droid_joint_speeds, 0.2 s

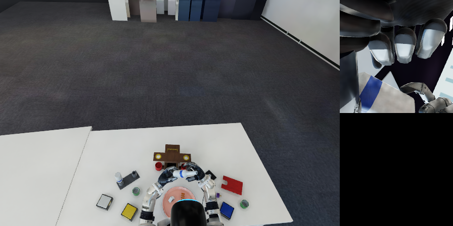R joints -13 -14 3 -1 25 -18 40, 265 -39 280, -40 89 22, -81 -23 -55, 50, tips -17 -65 127, -16 -129 125, -1 -82 78, 13 -84 73, 29 -89 66. L joints -4 8 -5 -19 -40 25 -32, 263 4 259, -18 -59 79, 95 -31 -2, 33, tips 20 68 134, 18 114 133, 20 80 82, 32 83 74, 44 86 63. Camera -127 66 1125, 68 -3 -73, -1 -100 3

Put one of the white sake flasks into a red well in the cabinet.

[0.06, 0.07, 0.11, -0.19, -0.15, 0.06, -0.17, 0.44, 0.000, 0.000, 0.000, 0.000, 0.000, 0.000, 0.000, 0.000, 0.000, 0.000, 0.000, 0.000, 0.000, 0.000, 0.000, 0.00, 0.00, 0.00, 0.00, 0.00, 0.00, 0.00, 1.00, 0.000, 0.000, 0.000, 0.000, 0.000, 0.000, 0.000, 0.000, 0.000, 0.000, 0.000, 0.000, 0.000, 0.000, 0.000]
